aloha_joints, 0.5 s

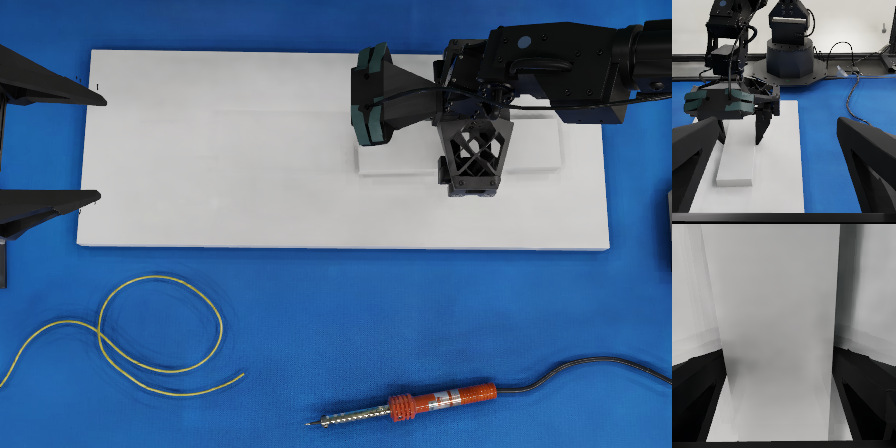R joints -15 9 29 2 49 -17, 89 -134 33, 0 2 -100, 100 2 0, 54. L joints 4 -53 73 8 -26 -8, 4 182 274, 1 -100 2, -100 -1 -1, 65. Camera -150 4 771, 20 -2 -98, 2 -100 2
[0.062, -0.928, 1.279, 0.141, -0.460, -0.134, 0.99, -0.261, 0.165, 0.511, 0.027, 0.849, -0.291, 0.83]

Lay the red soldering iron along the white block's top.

[0.064, -0.907, 1.284, 0.148, -0.466, -0.139, 1.00, -0.260, 0.175, 0.499, 0.022, 0.874, -0.286, 1.00]
